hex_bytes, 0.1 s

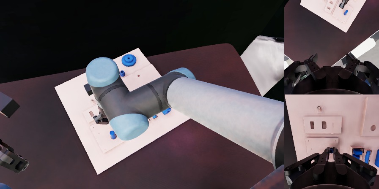R -91 706 290, 0 100 0, 85 0 52, 11. L -280 464 112, 0 100 -3, 87 -2 -49, 85. Camera 753, 0 88 48, 100 0 0

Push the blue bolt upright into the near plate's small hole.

800800800800800800FFF800800800800800800003
